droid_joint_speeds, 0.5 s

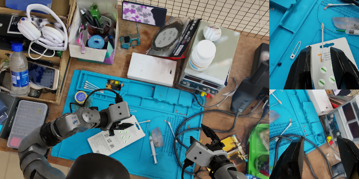R joints 21 -61 -26 -37 18 9 43, 245 -185 141, 65 54 -53, 75 -33 58, 45. L joints -31 42 -22 -36 -44 72 -15, 244 16 45, 31 -68 -66, -87 -49 10, 25. Camera 76 -48 1021, 26 8 -96, 28 -96 0

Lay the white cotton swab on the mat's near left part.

[-0.08, -0.03, 0.11, 0.06, -0.08, -0.08, -0.02, 0.45, -0.13, -0.16, -0.11, 0.13, 0.03, 0.08, 0.06, 0.70]
